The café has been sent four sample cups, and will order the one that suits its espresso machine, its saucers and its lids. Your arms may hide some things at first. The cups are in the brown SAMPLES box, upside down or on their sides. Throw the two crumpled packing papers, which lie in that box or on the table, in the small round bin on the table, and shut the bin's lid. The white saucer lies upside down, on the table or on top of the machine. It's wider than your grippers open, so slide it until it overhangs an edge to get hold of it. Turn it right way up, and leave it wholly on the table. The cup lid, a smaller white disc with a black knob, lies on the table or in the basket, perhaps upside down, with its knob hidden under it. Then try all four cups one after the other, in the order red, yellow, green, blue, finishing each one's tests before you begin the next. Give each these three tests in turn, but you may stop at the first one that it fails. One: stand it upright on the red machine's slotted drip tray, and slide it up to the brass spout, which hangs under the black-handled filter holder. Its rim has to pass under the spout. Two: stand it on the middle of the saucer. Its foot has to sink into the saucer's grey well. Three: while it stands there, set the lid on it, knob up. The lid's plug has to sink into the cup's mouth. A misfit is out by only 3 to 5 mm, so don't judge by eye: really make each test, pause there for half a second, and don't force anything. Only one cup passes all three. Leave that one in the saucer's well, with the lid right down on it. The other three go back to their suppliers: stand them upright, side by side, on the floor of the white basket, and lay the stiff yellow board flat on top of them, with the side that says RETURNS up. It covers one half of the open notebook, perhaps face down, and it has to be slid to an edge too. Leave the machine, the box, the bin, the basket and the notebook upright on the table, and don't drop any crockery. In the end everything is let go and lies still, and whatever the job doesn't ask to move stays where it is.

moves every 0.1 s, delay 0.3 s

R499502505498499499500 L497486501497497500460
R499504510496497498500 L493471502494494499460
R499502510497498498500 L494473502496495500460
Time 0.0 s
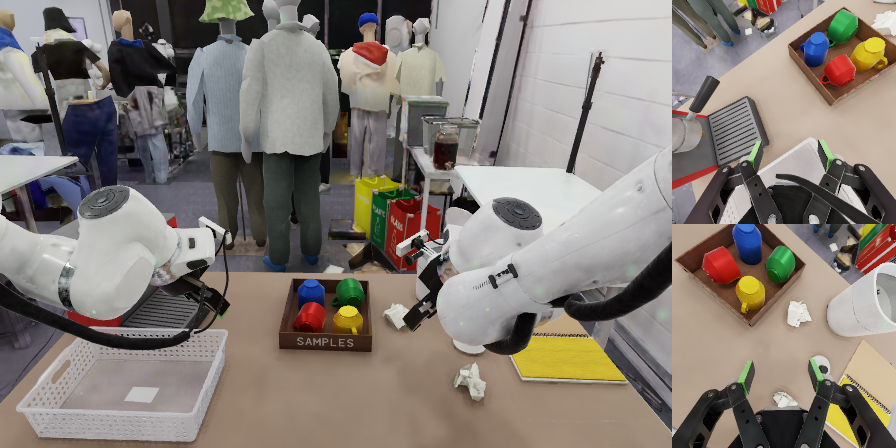C524 R546630426480585549576482562083e598522305 L439628430518584551585513449082e392523302

R498501508498498499500 L495476500496495500460
R498502505497498499500 L495478502494493500460
R499503508496497498500 L492463504492493500460
R499501509497498499500 L495471502495495500460
R498502508497498499500 L493479501495495500466
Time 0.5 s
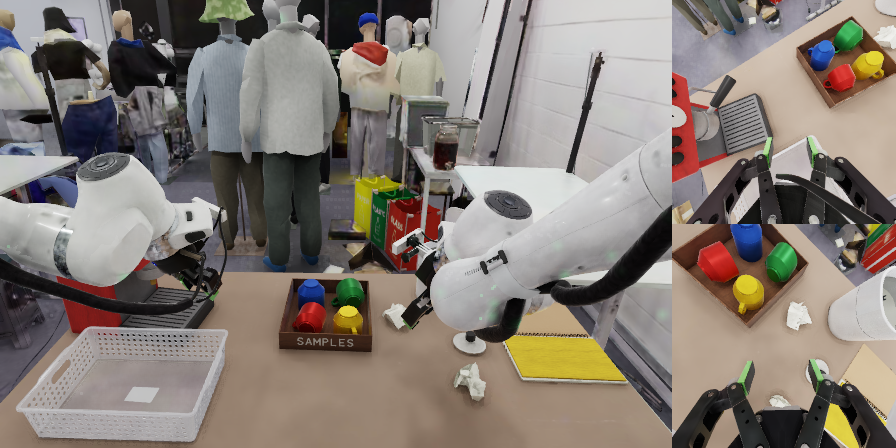C524 R545631430481588544574483566083e597522309 L436617430515588546589508456048e391523297

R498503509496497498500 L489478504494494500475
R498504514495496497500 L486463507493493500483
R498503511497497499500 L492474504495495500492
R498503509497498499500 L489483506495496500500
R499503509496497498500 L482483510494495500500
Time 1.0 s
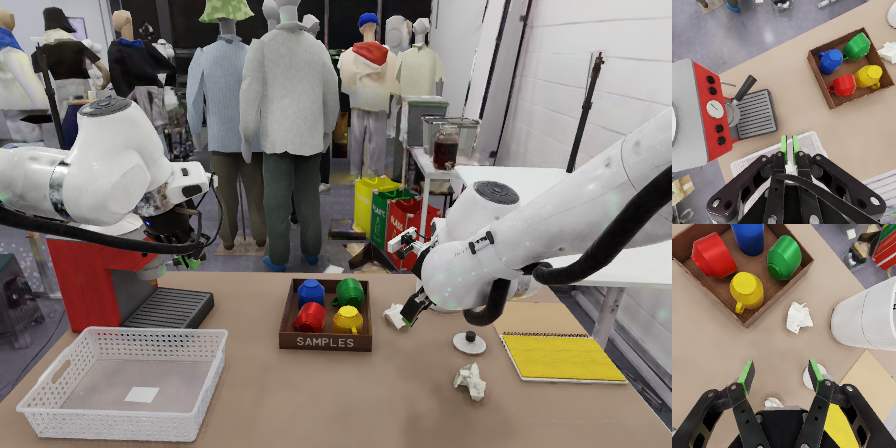C524 R545633434482591538570485570083e595522315 L432602432510592538594504466004e391524296

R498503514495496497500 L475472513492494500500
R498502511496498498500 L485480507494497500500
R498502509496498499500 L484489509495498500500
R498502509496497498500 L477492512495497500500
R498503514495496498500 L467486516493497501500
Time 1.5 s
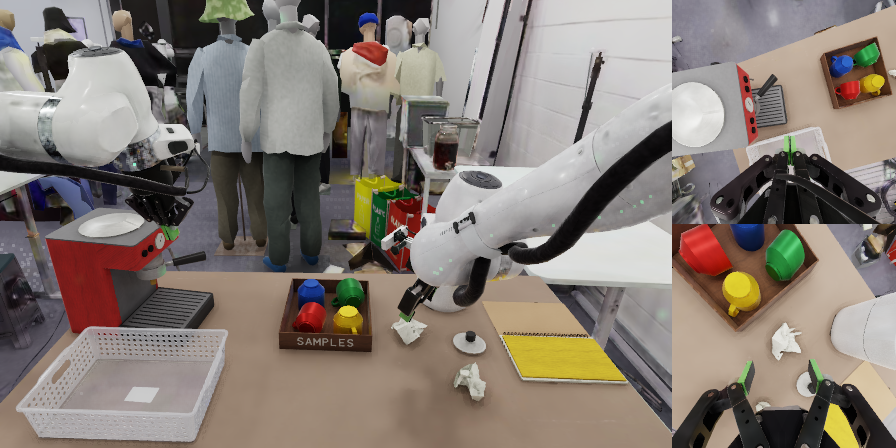C524 R544635440483594530566487574083e592523322 L423590436507596528597501474000e392523300

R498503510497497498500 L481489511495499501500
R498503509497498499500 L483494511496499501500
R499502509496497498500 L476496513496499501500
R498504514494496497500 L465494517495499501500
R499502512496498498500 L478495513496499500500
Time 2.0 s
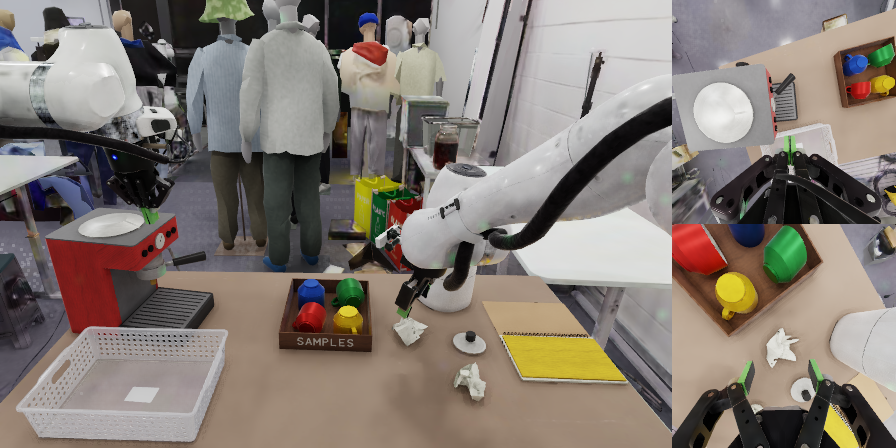C524 R544637445485596524562490578083e590525330 L412586442505598520598500478000e392523309

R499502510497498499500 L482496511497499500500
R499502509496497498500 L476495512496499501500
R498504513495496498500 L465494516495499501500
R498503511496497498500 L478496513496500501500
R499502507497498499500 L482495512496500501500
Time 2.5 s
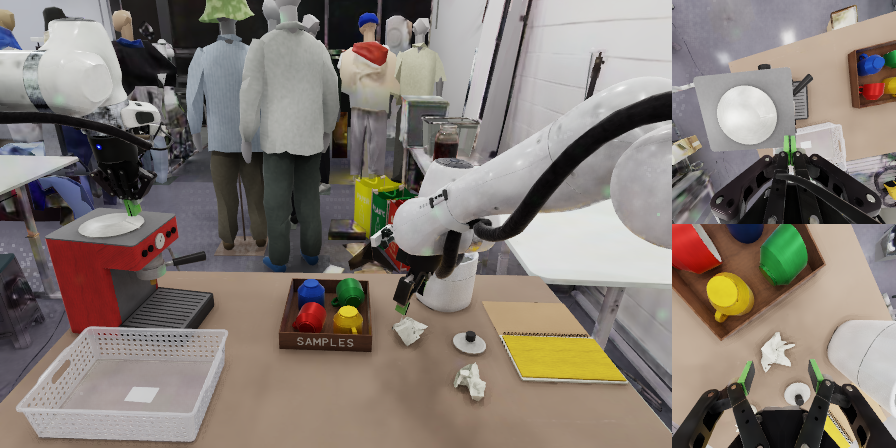C524 R543638449488598516557494582083e587527336 L399584448503599514598500481000e392523319

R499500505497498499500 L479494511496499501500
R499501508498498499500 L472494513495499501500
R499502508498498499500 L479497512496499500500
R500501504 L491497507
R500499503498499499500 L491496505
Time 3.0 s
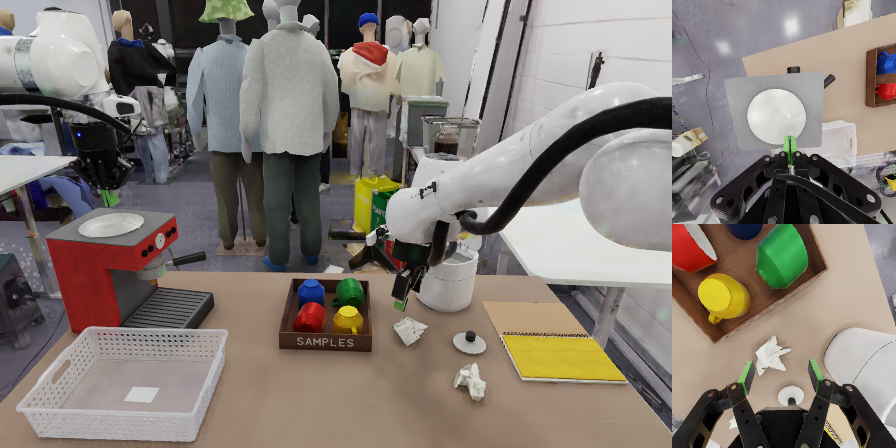C524 R542640454490599510553497585083e585530342 L385582455501600506598500483000e392525330

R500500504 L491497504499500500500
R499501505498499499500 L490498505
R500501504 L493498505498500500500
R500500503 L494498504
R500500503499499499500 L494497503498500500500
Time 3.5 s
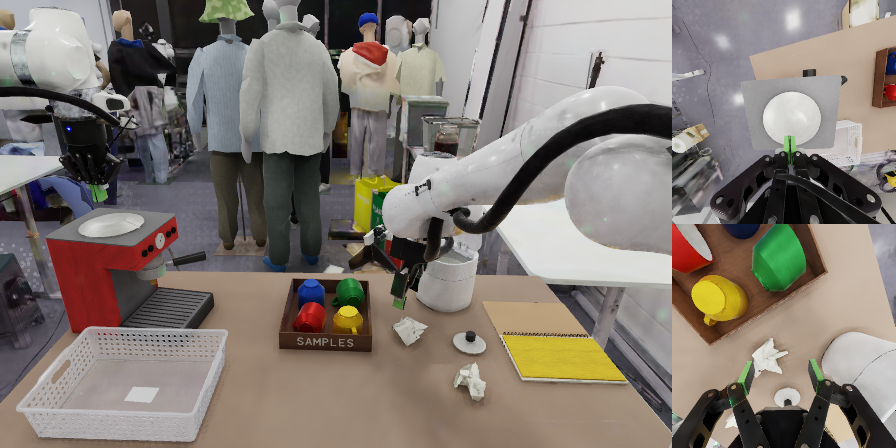C524 R542640456491599507552499586083e583532346 L379581458500600503599500484000e391528337

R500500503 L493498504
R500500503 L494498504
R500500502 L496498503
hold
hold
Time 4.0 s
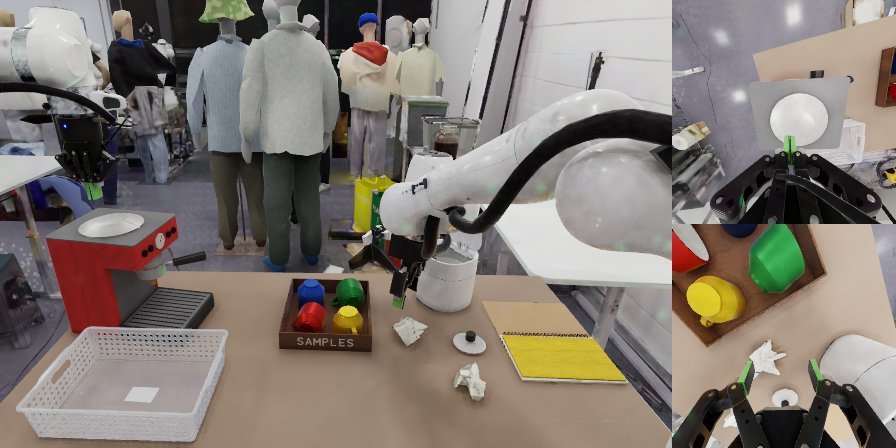C524 R542641458492600505551500586083e583534348 L375581460500600500599500484000e391529342

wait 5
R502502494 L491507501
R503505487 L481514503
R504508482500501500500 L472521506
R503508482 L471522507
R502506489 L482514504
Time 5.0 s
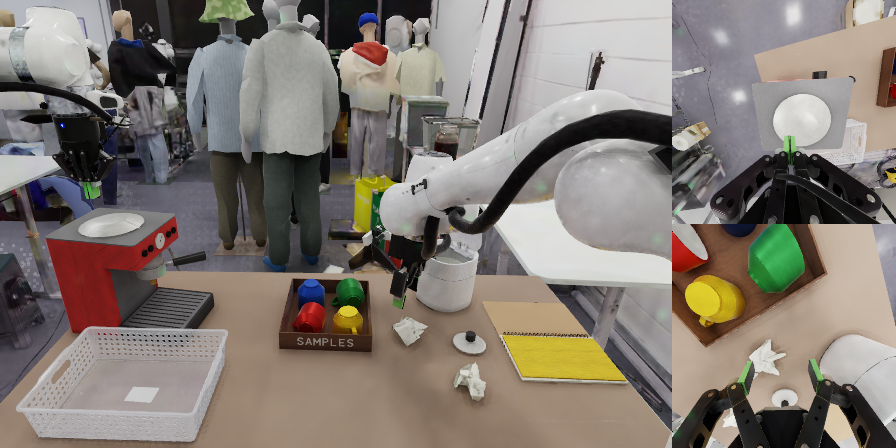C524 R542641457492600505551500586083e583534348 L374581460500600500599500484000e390530343

R502507487500501500500 L490512502
R503509482500502500500 L495513501
R502515484 L496518500
R500516493 L497518500
R499511500 L500509500
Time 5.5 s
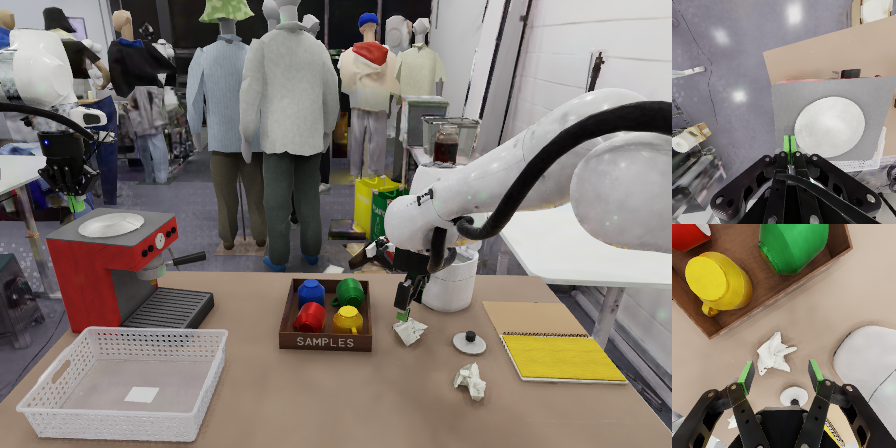C524 R544646449493600504552501585083e584531344 L362591463500600500599500484000e388531346

R499510501 L501503499
R499508500 L501501499
R499511499 L501503499
R498508500 L500503500
R498506500
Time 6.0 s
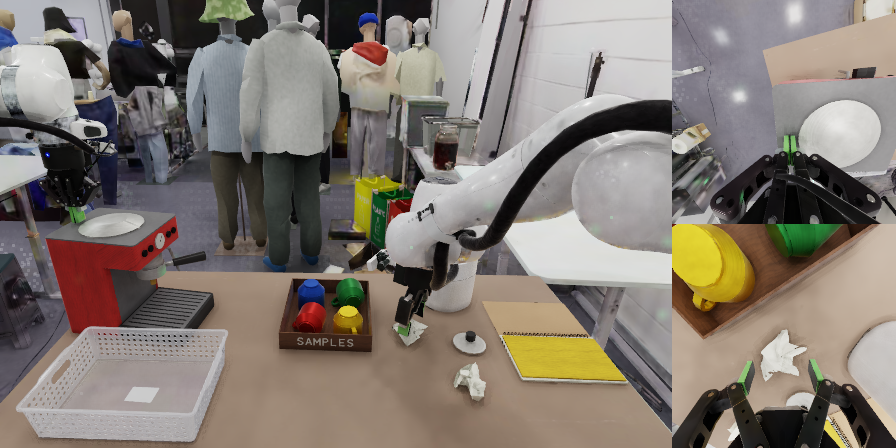C524 R545651446493600504552500585083e584531344 L362596463500600500599500484000e388531346

R498505500 L500502500
R499508500 L500502500
R499509501 L500503499
R499506501 L500504499
R499502500500501500460 L500504499
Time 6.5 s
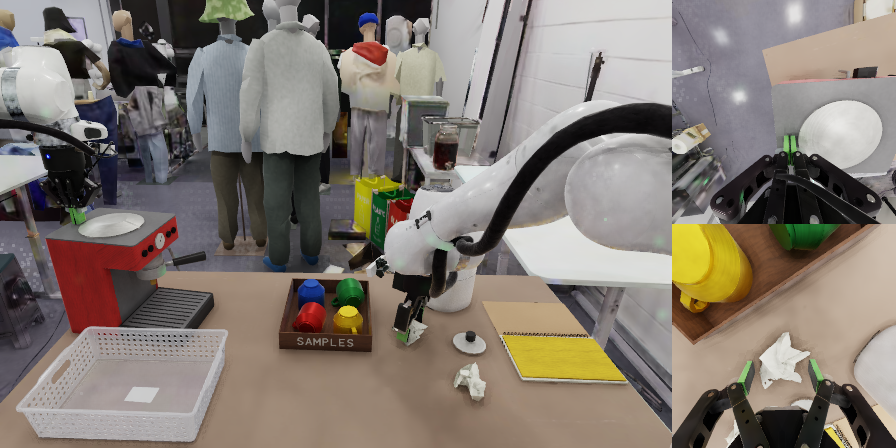C524 R544655446493600504553500585083e583532345 L362597463500600500599500484000e388531346

R499500500500501500460 L500504499
R499500500500500500460 L500504499
R499500500500500500460 L500504499
R499500500500500500460 L500503499
R499500500500500500460 L500503499
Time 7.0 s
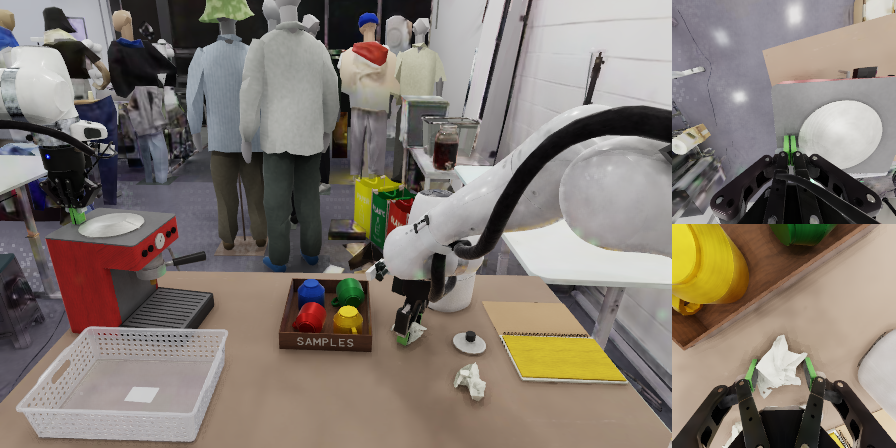C524 R544657446493600504553500585067e582533346 L362597463500600501599500484000e388531345

R500500500500500500460 L500504499
L500504499
L500503499
L500503499
L500503499
L500504499
L500503499
L500503499
L500504499
L500504499
L500503499
L500503499
L500503499
L500504499
L500504499
L500503499
L500503499
L500504499
R500486500 L500501499
R500472500 L500499499
R500460499
R500460498
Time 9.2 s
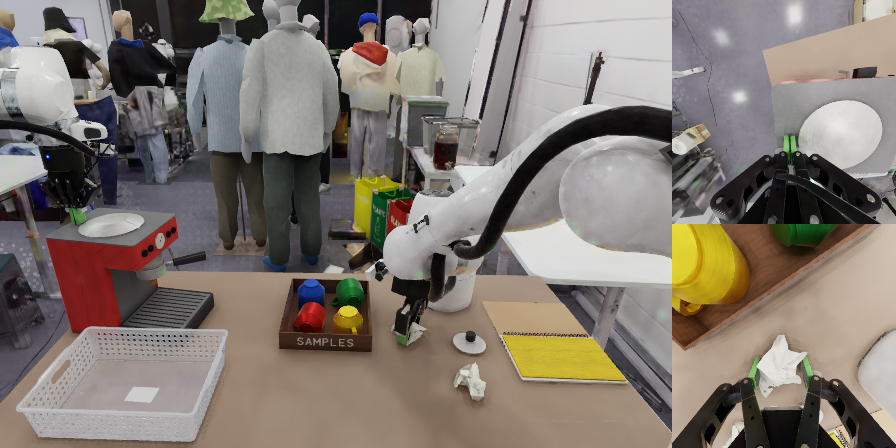C524 R544657446493600504553500585063e583532346 L362597463500600501599500484000e388531345

R500465499
R500480499
R501478500500502500490 L501499500
R502473501501503500490
R502461502501503500490 L502499500
